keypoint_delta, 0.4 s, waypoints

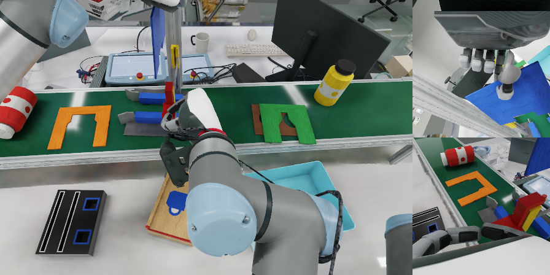R -69 449 368, -79 48 39, 44 0 90, 0, tips -24 112 197, -22 128 202, -33 93 138, -54 91 136, -77 93 132. L -91 267 532, -13 83 55, 99 13 4, 3, tips 4 119 189, 7 138 192, 21 107 130, 41 110 127, 63 116 119. Camera 825, 4 83 56, 100 -5 0

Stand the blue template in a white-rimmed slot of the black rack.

R500500500501501500501501500t500500500i500499500m500500500r500500500 L388596440504503495513506494t500500500m500500500l500500500
